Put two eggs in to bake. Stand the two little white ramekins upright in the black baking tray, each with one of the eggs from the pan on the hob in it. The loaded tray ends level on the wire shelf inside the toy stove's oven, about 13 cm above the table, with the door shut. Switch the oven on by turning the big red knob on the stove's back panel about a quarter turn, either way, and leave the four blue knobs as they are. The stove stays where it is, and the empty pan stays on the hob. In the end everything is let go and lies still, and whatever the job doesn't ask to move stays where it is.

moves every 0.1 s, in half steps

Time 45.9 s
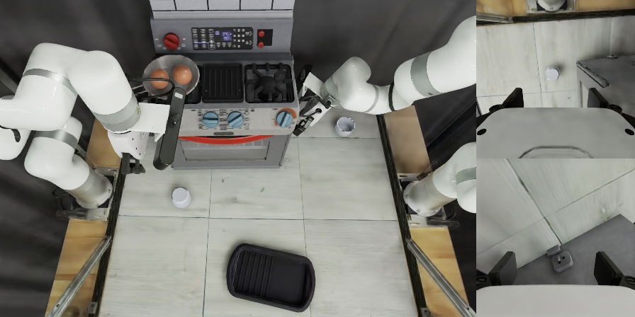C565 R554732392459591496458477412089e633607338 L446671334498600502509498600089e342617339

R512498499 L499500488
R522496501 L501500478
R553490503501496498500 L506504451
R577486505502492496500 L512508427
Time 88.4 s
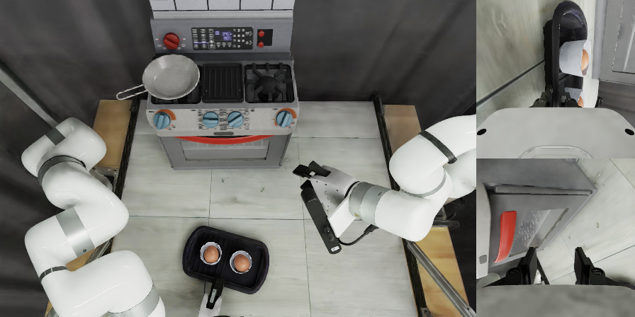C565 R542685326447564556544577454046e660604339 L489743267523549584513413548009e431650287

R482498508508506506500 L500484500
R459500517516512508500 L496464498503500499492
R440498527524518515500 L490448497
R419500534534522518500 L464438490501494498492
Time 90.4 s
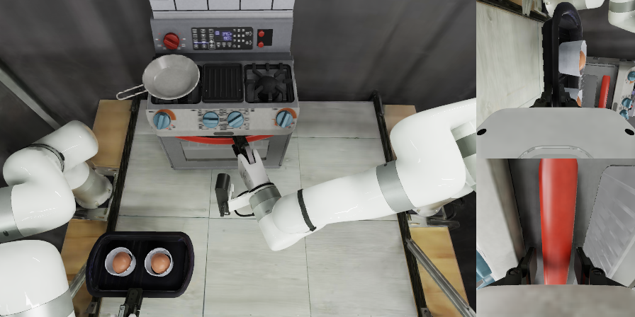C565 R502684354464509593503600492046e612620307 L443698258500548588500412548009e414631288

hold
R500500500500500500492
R500500500500500500492
R500500500500500500483
R500500500500500500483
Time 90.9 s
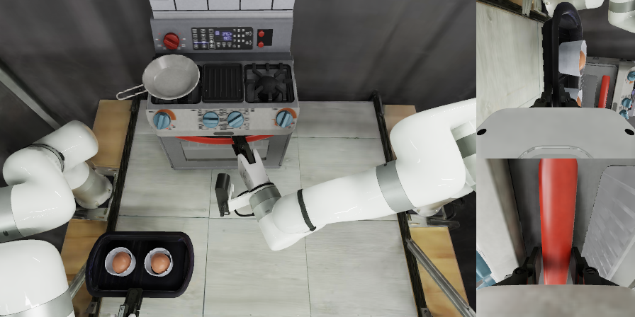C565 R502684354464509593503600492034e612620307 L443698258500548588500412548009e414631288

R500500500500500500485
R500500500500500500489
R500500500500500500492
R500500500500500500492
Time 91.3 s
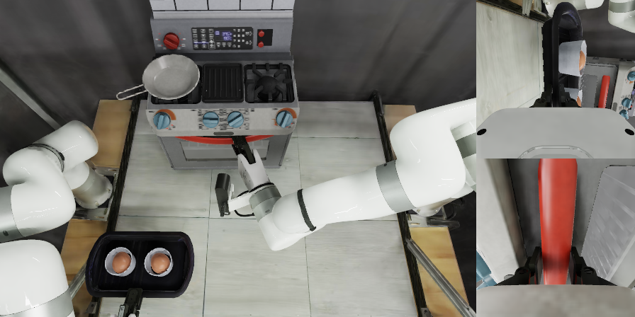C565 R502685354464509593503600492033e612620307 L443698258500548588500412548009e414631288

R500500487
R500502475504500502490
R499508447508500502490
R499514425510498503490
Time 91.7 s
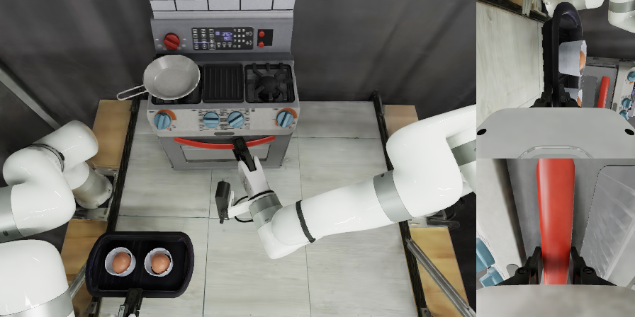C565 R502685348466504594501600496032e611623304 L443698258500548588500412548009e414631288

R497522417510496503490
R499524422510498503490
R496520444507498504490
R496516461
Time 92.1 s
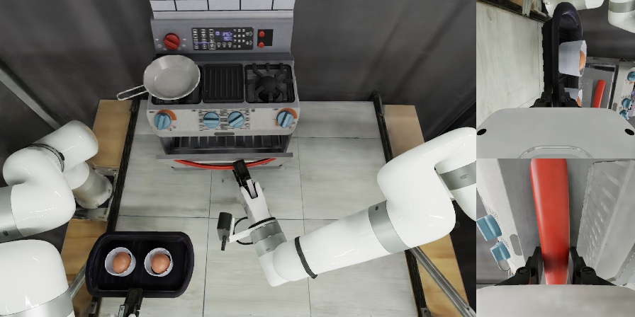C565 R502689335465497594499600502032e608628297 L443698258500548588500412548009e414631288

R498506483
R498504492
R498502495
R498502495
R498502495
R498502495
R498502495
R498502495
R498502495
R498502495
R500502496
R500502496
R498500495
R499500497
hold
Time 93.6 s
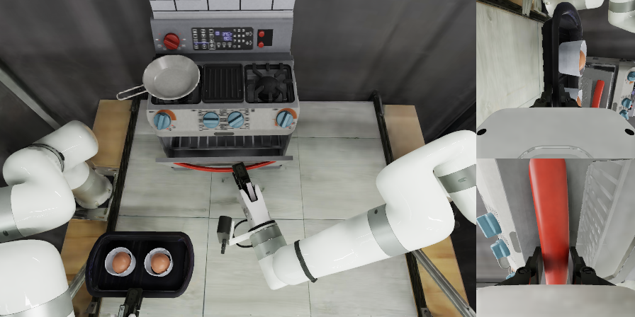C565 R502690334465497594499600502031e608629296 L443698258500548588500412548009e414631288

hold
hold
R501506489500498500514
R501510480498496499514
R507524461495494497511
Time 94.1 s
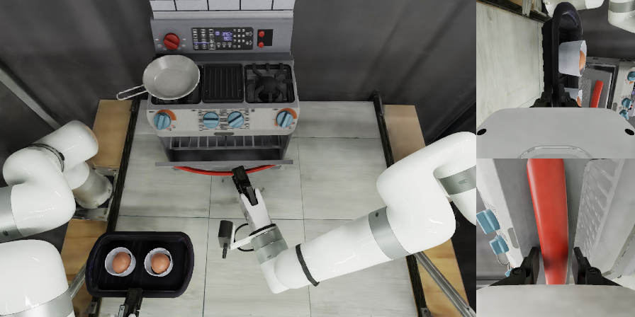C565 R502691331463499593499600501042e608629295 L443698258500548588500412548009e414631288

R511532445493492496500
R519546426489486494500
R527556419488484493500
R540560426489486492500
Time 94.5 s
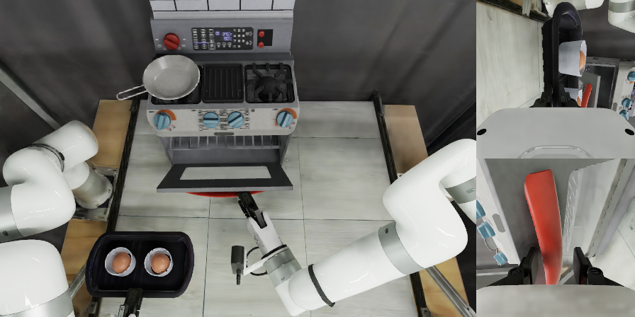C565 R507702316454508589503600493043e611629292 L443698258500548588500412548009e414631288

R547564430487488491500
R555566439483490489500
R559566445482492488500
R561568453482492488500
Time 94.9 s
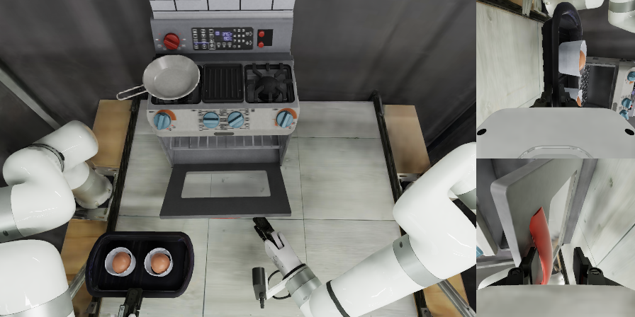C565 R518717303449523583512597480043e614627291 L443698258500548588500412548009e414631288

R563572459482492488500
R561574467484492487500
R558572472484494487500
R543564482487496491500
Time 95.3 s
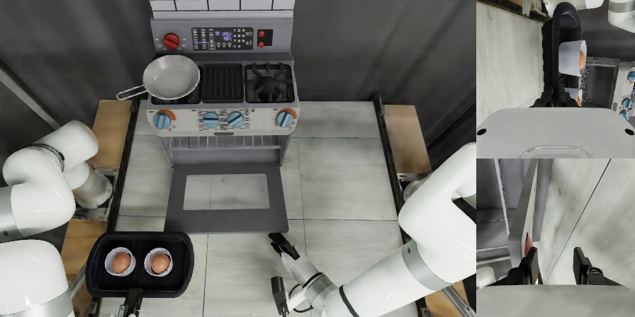C565 R529732296448538576521592468043e616626291 L443698258500548588500412548009e414631288

R526554489490496493500
R514538496495496493500
R508524502496498495500
R503508504
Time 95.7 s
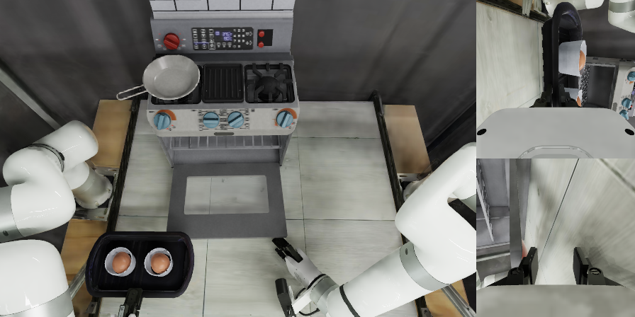C565 R532739294447544573526590464043e615627290 L443698258500548588500412548009e414631288

R502500505
R500498504
R500498504
R500498504
R498498504
R498498504
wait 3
L504502505
L510502512
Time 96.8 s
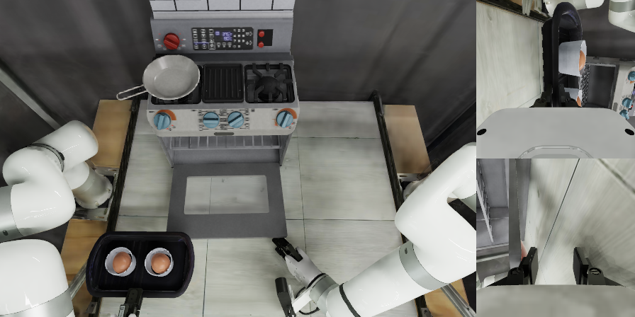C565 R532739294448544573526590464043e615627290 L443698259500548588500412548009e414630289

L523506528
L535508541503498499492
L548510562504498500492
L559514572504498500492
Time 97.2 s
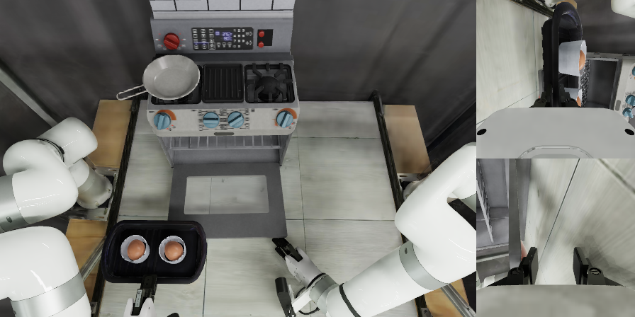C565 R532739294448544573526590464043e615627290 L452700268500547588500412547009e416627294

L567514583506496501492
L569516587506498501492
L569516591505498498492
L567516590504496500492
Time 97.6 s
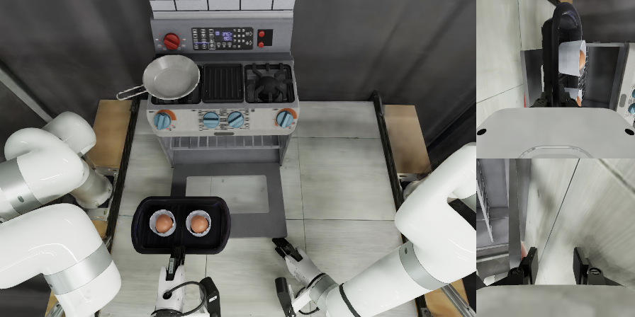C565 R532739294448544573526590464043e615627290 L467703285499545590500410545009e419624301

L566514592504496500492
L565512596
L559510597504498502492
L555508600
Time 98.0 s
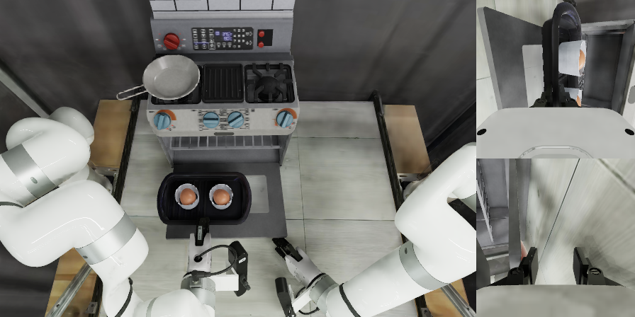C565 R532739294448544573526590464043e615627290 L479706302498543590500410543009e421622307

L552504603
L548500605
L531500607
L517502609
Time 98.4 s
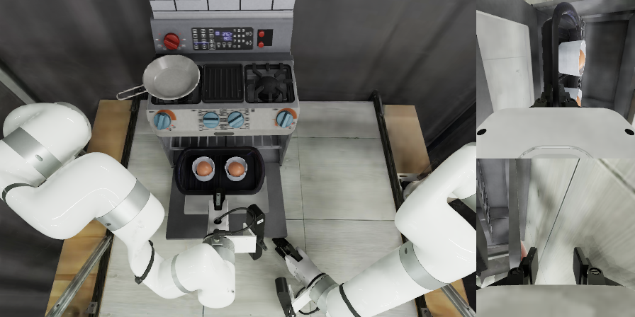C565 R532739294448544573526590464043e615627290 L490706326498543590500410543009e420618315

L503500608
L496500609
L493500607
L491502606
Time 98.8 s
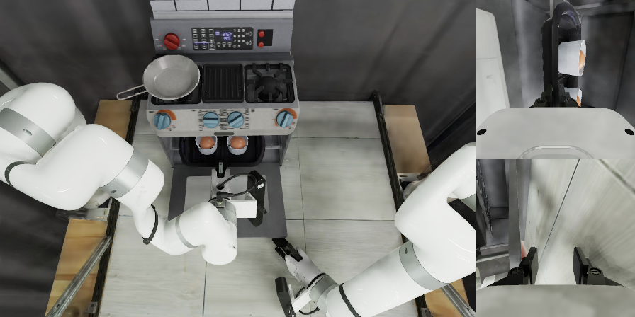C565 R532739294448544573526590464043e615627290 L491707347498543590500410543009e416613323

L491502597
L491502588
L494508567
L495512552
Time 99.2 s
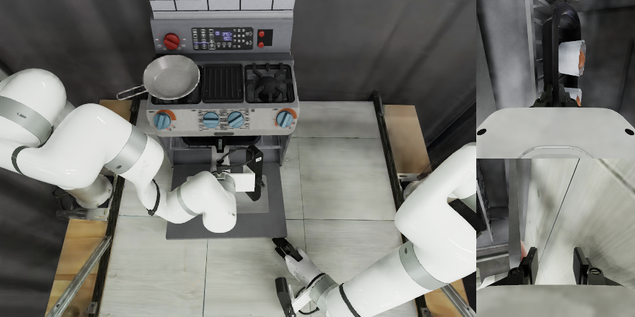C565 R532739294448544573526590464043e615627290 L490708363498542591500409542009e413611327

L497516528
L496516512
L498510504
L499504502
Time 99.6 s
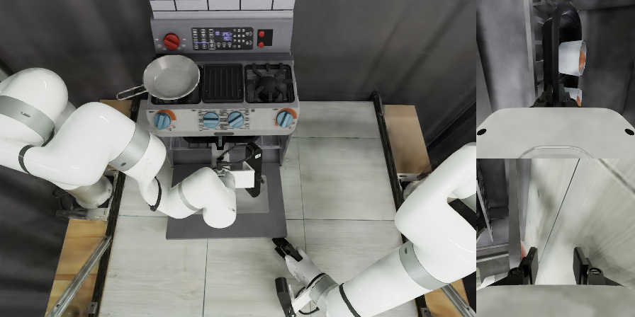C565 R532739294448544573526590464043e615627290 L490709366498542591499409542009e414612328

L497504501
L497504501
L499504502
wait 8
L498502499500500500516
L498502499500500500516
L499502502500500500514
L500500500500500500505
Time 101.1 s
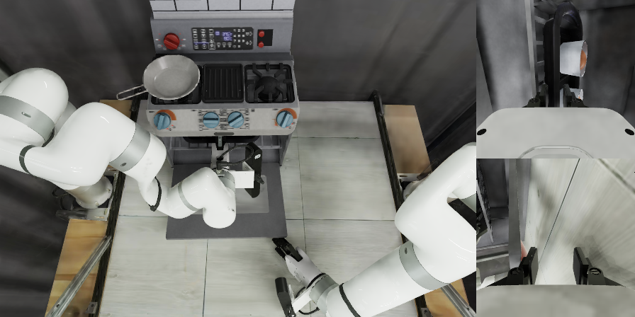C565 R532739294448544573526590464043e615627290 L490710366498542591500409542023e414612328

hold
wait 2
L501496489
L500490479
L503478452
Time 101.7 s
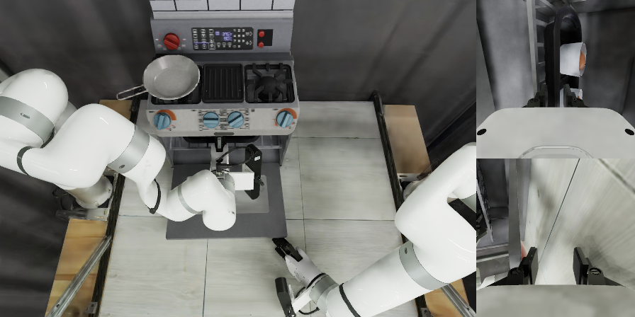C565 R532739294448544573526590464043e615627290 L489709364497542591500409542024e414612327

L504466434499500497500
R501488503504500502500 L497452430495492484500
R499478506505500503500 L485440440493484471500
R498452512510498507500 L472424446489478460500
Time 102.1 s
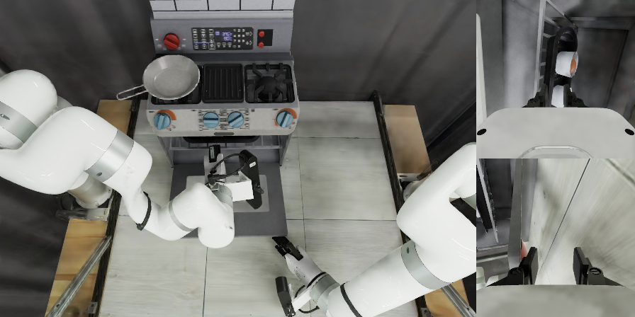C565 R532736296447540574524591467043e617626291 L485699350494546589482412544024e408609326

R498428521514496512500 L462418448486474454500
R498414538518496514500 L459410449484472449500
R499406549521496516500 L458408448485472447500
R498408563521498516500 L459408453485472447500
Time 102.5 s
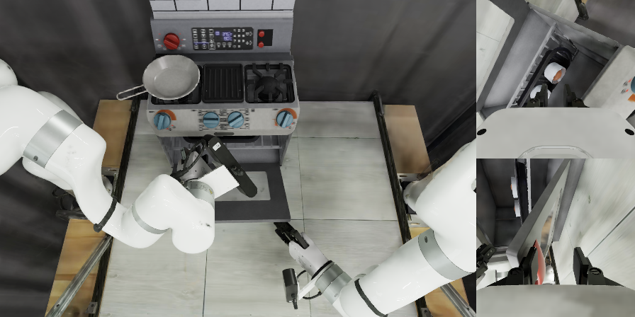C565 R531717305441523577514597482043e622619295 L476681340494557582442431544024e392605330

R499416570519498515500 L463410460484470449500
R501424580516498513500 L468410479484470449500
R501430587513498509500 L472410492485470447500
R503442592508498506500 L477414517484470449500
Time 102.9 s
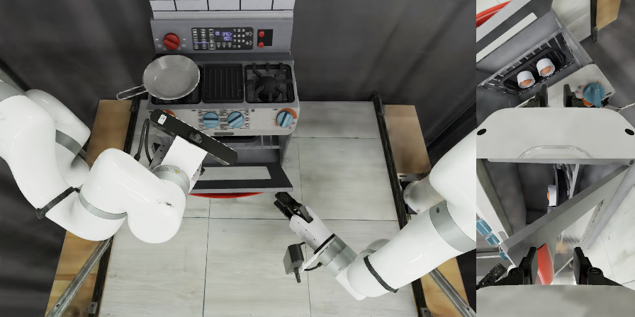C565 R530701321437509577505600493043e628613304 L469663336500567574412464532024e377605336

R503450597503498504500 L484416534483470448500
R505464593502498501500 L489418560484468446500
R506472587502500501500 L492422575485468447500
R505486575502500501500 L487436588484468449500
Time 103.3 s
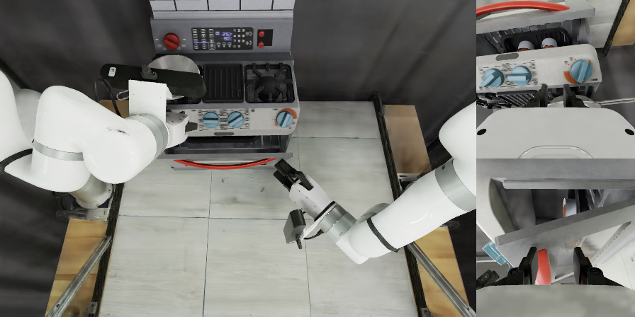C565 R529693338435506576504600495043e634607314 L467648348512573567401505511024e361608341

R504490568502500501500 L485446592484468449500
R503494558 L475464598485468451500
R503496554502500501500 L470476602483468450500
R502498542 L464490605484466449500
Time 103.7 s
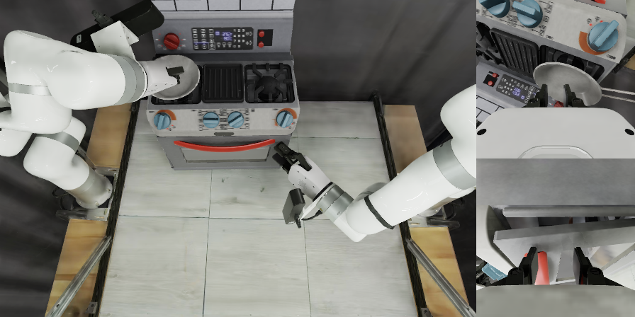C565 R529692350435504576503600497043e636606319 L463640368525574563411543485024e345615343

R503502536 L462498609484466449500
R501502528501500503500 L461504606484468453500
R502502522 L461504602485470456500
R502504510 L473516588488476464500
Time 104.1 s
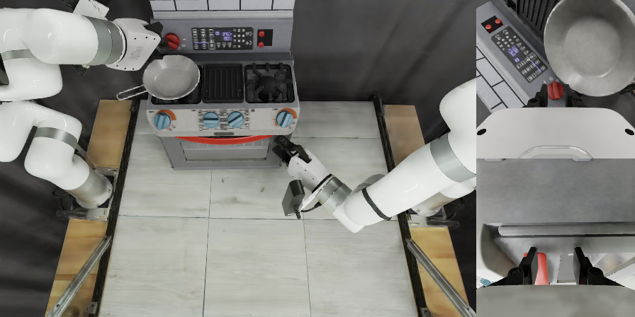C565 R529692354434503575502600497044e636606320 L457640390537569562437567462024e332625342

R502504505 L485528576491482475500
R503502504 L502540556495492488500
R503502504 L512548541
R501502503 L512538524
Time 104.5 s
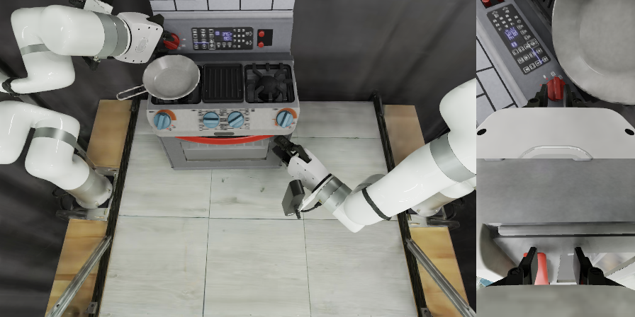C565 R529692354434503575502600497044e636606320 L458647400539568562445571457024e330627340

R501502503 L507526517
R501502503 L504510509
L500504504
L499502502
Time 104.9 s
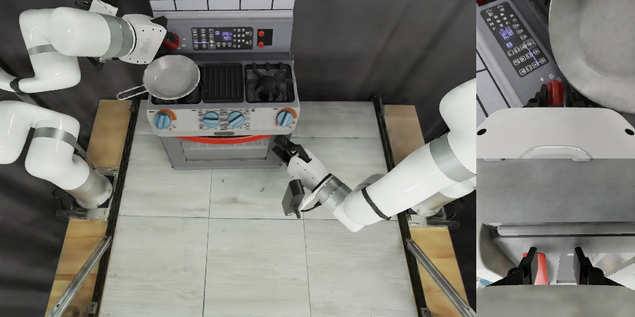C565 R530692355434503575502600497044e636606320 L459649402539568562445571457024e331626341

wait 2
L497502501500498500495
L497502501500498500495
L500502500499500502489
L500502500499500502489
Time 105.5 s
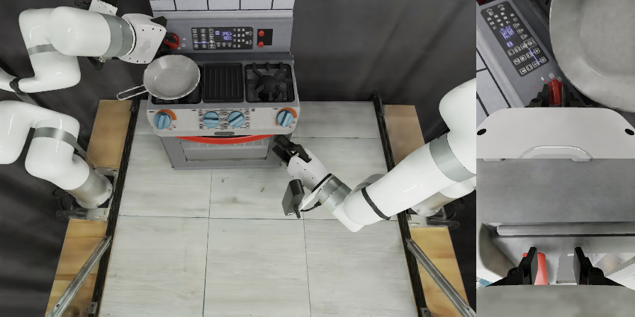C565 R530692355435503576502600497044e635606320 L459648402539568562445571457016e331626340

L500502500500500500491
L500502500500500500493
L500502500500500500495
L500502500500500500495
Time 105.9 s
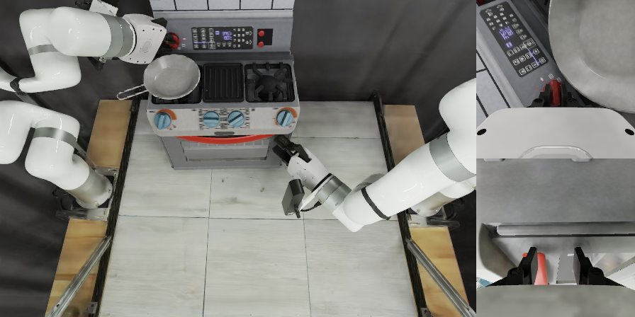C565 R530692355435503576502600497044e635606320 L459649402539568562445571457014e331625341

R500500487 L500502500500502504505
R502500476 L500502500502504510500
R510500444 L499500502502510522500
R519498417 L500500500503516533500
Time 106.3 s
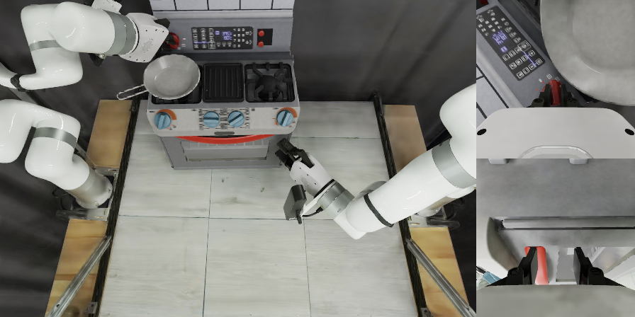C565 R532692349436503577502600497044e636606319 L459649402534572561434564462014e334623342

R536498399 L500500500501522544500
R552496394 L502500501502526551500
R548496406500494500500 L504500502504528552500
R537496422500494500500 L504500502503528554500
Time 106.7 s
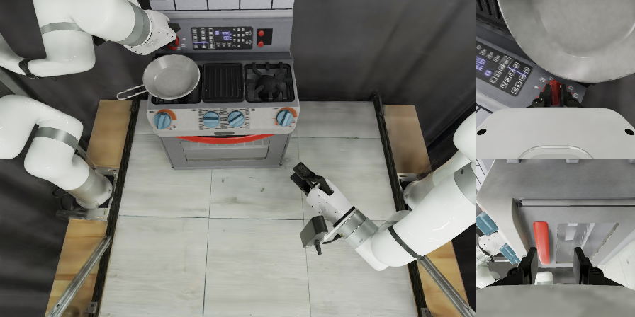C565 R542692332436503577502600498044e639606316 L459648402517580557408534480014e344616345

R525498450 L504500502501528553500
R514498462 L504500502500528555500
R506498480 L502502501500528555500
R499498488 L504502500499526554500
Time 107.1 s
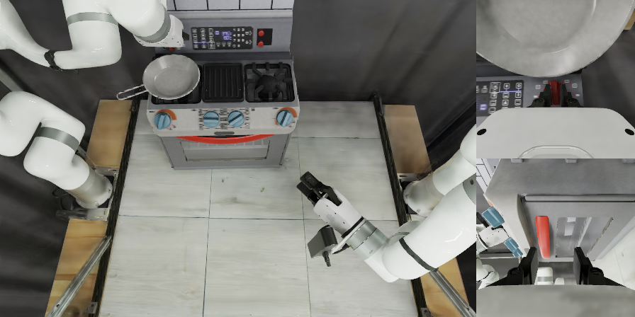C565 R545691326435503576502600498044e640606315 L459648402496582556400493503014e358609345

R500500496 L503502499498524551500
R500500496 L504500500500522547500
R500500496 L502502501499516540500
R500500496 L503502499499512531500
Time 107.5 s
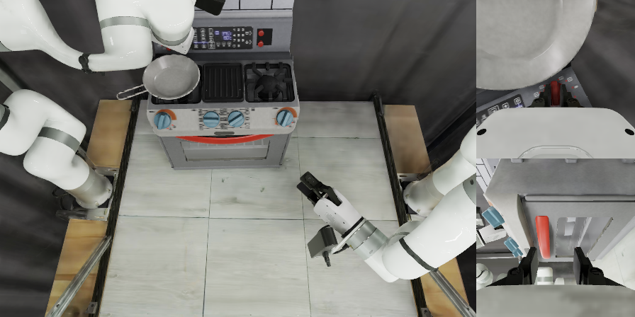C565 R545691326435503576502600498044e640606315 L459648402478579558410461518014e370606344

R500500496 L502502501499508520500
L502502501501506512500
hold
hold
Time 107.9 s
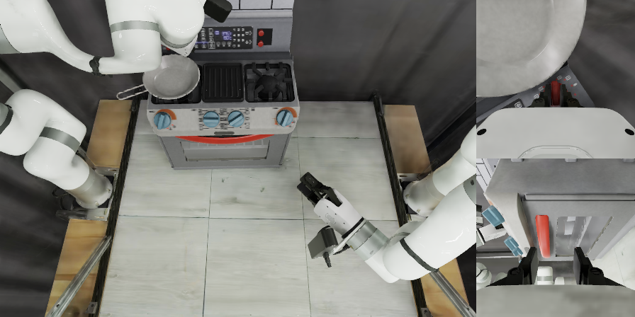C565 R545691326435503576502600498044e640606315 L459648402474577558414454521013e373605343

hold
hold
L502502501500500500515
L503502499500500500515
